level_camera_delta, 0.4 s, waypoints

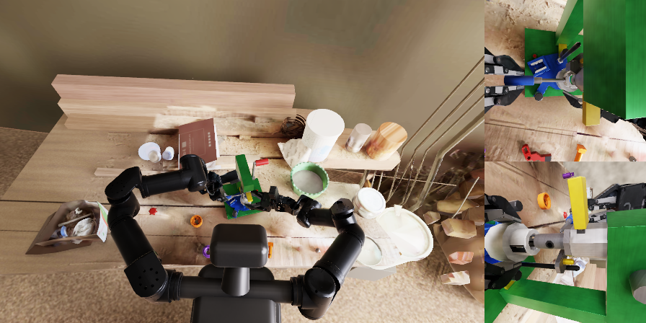R 52 1181 567, -93 26 26, 27 0 96, 56. L -64 1109 541, 34 93 9, 24 1 -97, 15. Camera 1276, 2 83 56, 100 -2 0

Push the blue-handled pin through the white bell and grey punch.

R501489500500500500486 L500500500500500500485
